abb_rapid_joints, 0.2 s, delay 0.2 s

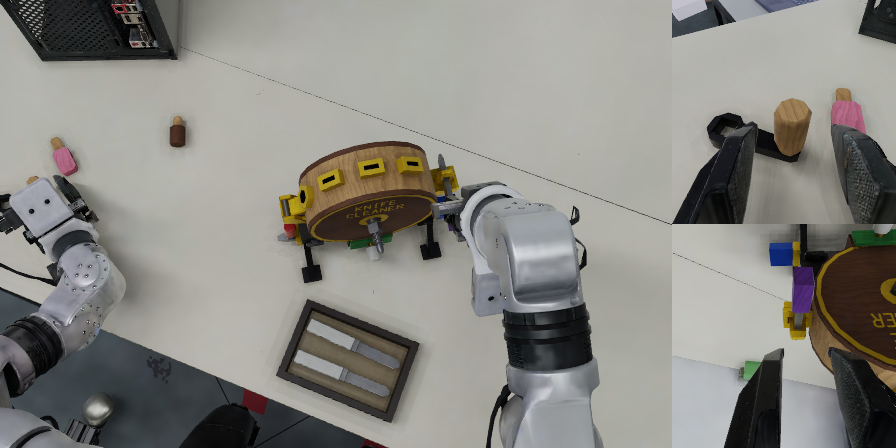R joints -115 -38 73 47 -87 -80 -7, 392 -67 210, 41 25 -88, -52 85 0, 23. L joints -15 69 -44 8 -89 -28 60, 274 433 38, 50 80 -34, 85 -53 -1, 42. Camera 105 -38 942, 28 11 -95, 37 -93 0
T_ROB_R: MoveAbsJ [-115.1,-38.5,72.5,47.2,-86.7,-80.5,-6.7], vmax, fine, tool0;
T_ROB_R: g_MoveTo 23.5;
T_ROB_L: MoveAbsJ [-14.7,69.0,-43.8,8.4,-88.6,-28.2,60.1], vmax, fine, tool0;
T_ROB_L: g_MoveTo 42.2;

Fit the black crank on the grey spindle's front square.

T_ROB_R: g_MoveTo 24.1;
T_ROB_L: MoveAbsJ [-15.7,68.5,-43.5,10.7,-89.3,-27.7,58.7], vmax, fine, tool0;
T_ROB_L: g_MoveTo 0.0;
